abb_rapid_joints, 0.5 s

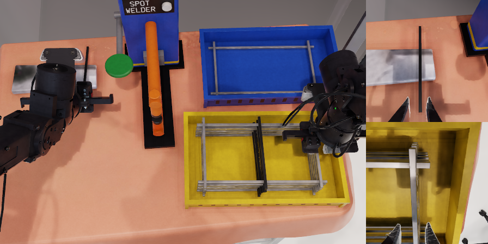R joints 3 93 61 -55 -1 6, 279 -289 80, -1 0 -100, -7 -100 0, 22. L joints -20 103 56 4 -12 -11, 447 174 81, 71 -6 -70, -8 -100 1, 16. Camera 1 -3 868, 41 -4 -91, -8 -100 1
T_ROB_R: MoveAbsJ [3.3,93.4,60.8,-54.7,-1.0,6.2], vmax, fine, tool0;
T_ROB_R: g_MoveTo 21.7;
T_ROB_L: MoveAbsJ [-19.6,102.9,56.2,4.2,-11.6,-11.0], vmax, fine, tool0;
T_ROB_L: g_MoveTo 15.6;

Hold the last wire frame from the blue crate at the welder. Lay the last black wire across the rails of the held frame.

T_ROB_R: MoveAbsJ [-0.8,106.5,82.2,-62.8,-1.4,1.8], vmax, fine, tool0;
T_ROB_L: g_MoveTo 15.4;
